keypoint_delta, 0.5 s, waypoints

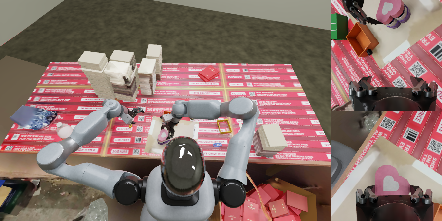R -30 1129 571, -34 94 -8, -42 -8 90, 76. L -193 1051 660, 36 87 35, -64 50 -59, 87. Camera 1192, -1 83 56, 100 2 0

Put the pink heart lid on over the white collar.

R500507500483496537517502463 L500500500498502497503498502
